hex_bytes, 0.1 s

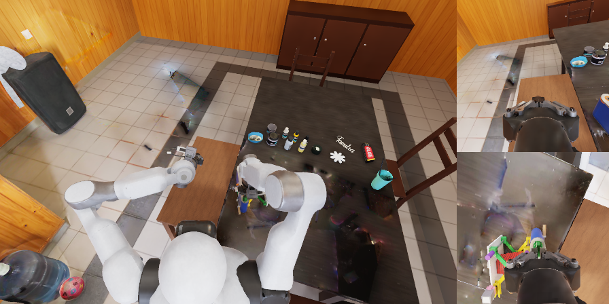R 108 1009 536, -1 99 12, -99 0 -11, 6. L -136 911 728, 10 60 79, 96 14 -23, 0. Camera 1162, 2 77 63, 100 -2 0

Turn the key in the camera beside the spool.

8008008008148028EAFFF800800800800800800FFF
